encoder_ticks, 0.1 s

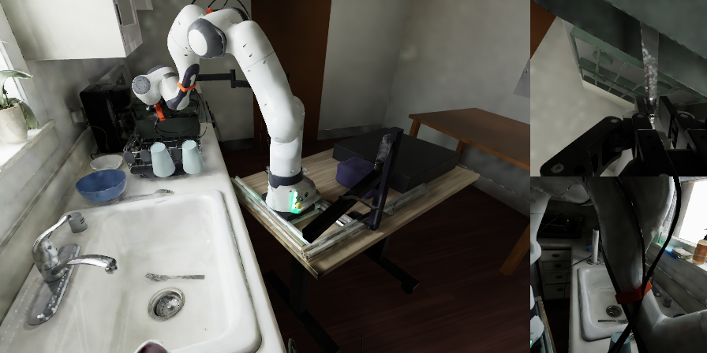R joints -43 28 -27 -105 -80 148 90, 213 -733 206, -36 -79 -49, 90 -16 -41, 18. Camera 541 676 605, -48 -71 -51, -83 56 0
1559,2368,1744,856,1143,3729,3072,18

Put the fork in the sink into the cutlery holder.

1527,2406,1766,897,1203,3765,3042,0
